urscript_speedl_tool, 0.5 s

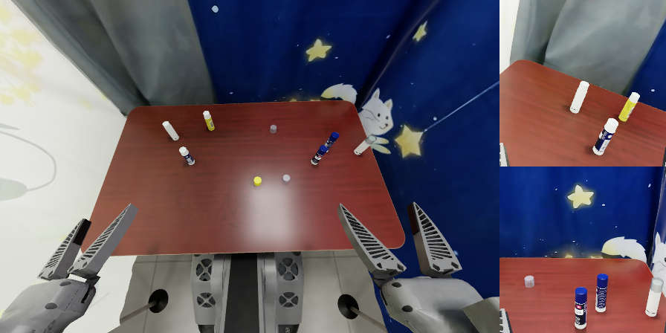R 232 328 65, 1 37 93, 100 -3 1, 119. L -297 349 56, -2 40 92, 93 -32 16, 119. Base. Camera 563, -2 90 43, 100 2 0

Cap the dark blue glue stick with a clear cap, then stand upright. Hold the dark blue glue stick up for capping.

speedl(in_tool([0.000, 0.000, 0.000, 0.00, 0.00, 0.00]), a=5) # right
rq_move(2) # right
speedl(in_tool([0.000, 0.000, 0.000, 0.00, 0.00, 0.00]), a=5) # left
rq_move(2) # left
set_base([0.040, 0.001, 0.000])
